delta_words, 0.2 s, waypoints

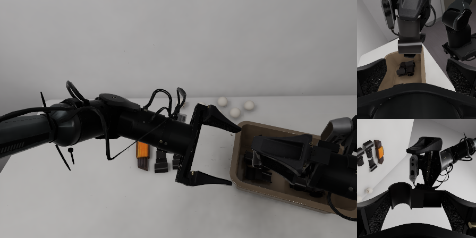R 137 294 183, -85 21 49, -37 -89 -26, 80. L 84 319 193, 94 30 -17, -27 33 -90, 93. Camera 586, -1 75 66, 100 2 0

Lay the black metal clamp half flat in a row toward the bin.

R left 3 up 9 near 2 tipaway 1 ccw 1 tipleft 1 close 11 L right 27 up 22 near 1 tipaway 3 tipright 5 open 1
